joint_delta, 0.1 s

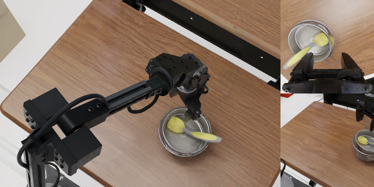R joints -18 13 12 -1 63 11, 317 -105 111, 1 -3 -100, 50 87 -2, 52. Camera 9 -200 866, 34 22 -91, 54 -84 0

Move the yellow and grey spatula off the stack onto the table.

R447518479507514633500
